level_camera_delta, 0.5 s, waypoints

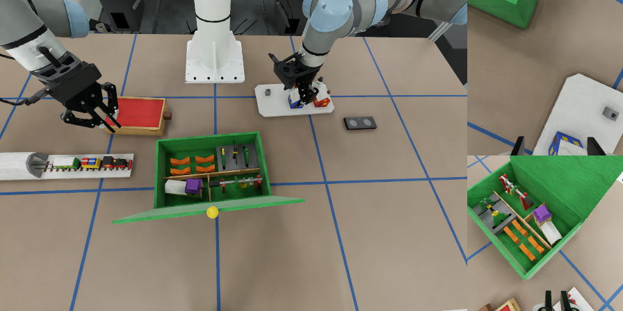R -283 454 285, 27 94 -20, -61 1 -79, 15. L 241 571 500, 3 100 6, -50 -4 87, 76. Camera 707, 4 91 42, 100 -5 0

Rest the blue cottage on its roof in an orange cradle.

R500500500500500500501 L556532572494547505501
